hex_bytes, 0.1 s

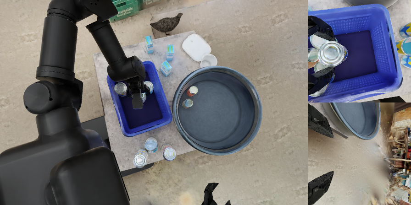R 363 908 -334, 68 59 42, 53 -1 -85, 95. L -80 992 159, 3 99 -17, -99 1 -14, 72. Camera 1113, 1 99 12, 100 -1 0

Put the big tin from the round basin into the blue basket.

8008008008008008000007EE7F884D80880A806ADD
